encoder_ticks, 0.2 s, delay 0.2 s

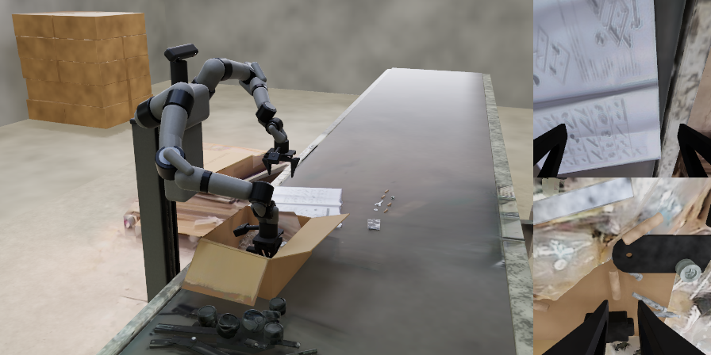R joints -27 48 -25 -85 -76 -75 -48, 424 -298 39, 0 1 -100, 4 100 1, 23. L joints -54 74 -75 -141 -7 58 -58, 303 190 148, -1 1 -100, -100 -1 1, 89. Camera 903 -1660 839, -32 89 -34, 94 34 0
1743,2598,1766,1077,1184,1191,1499,23,1438,2892,1200,446,1970,2702,1391,89

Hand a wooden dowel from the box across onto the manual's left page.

1742,2600,1766,1078,1184,1191,1499,24,1438,2892,1200,446,1970,2702,1391,89
